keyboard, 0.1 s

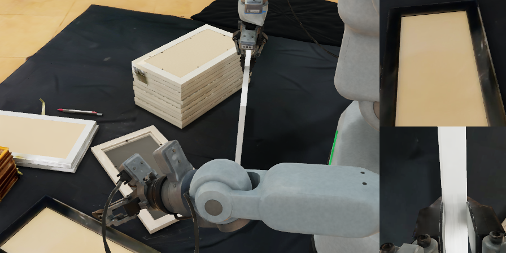R 160 651 1120, -1 100 -1, -99 -1 15, 15. L -156 661 638, -69 55 46, 58 4 82, 101. Camera 893, 0 60 80, 100 0 0

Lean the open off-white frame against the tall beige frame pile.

R> a3 f1 w12 e2 l1 x15
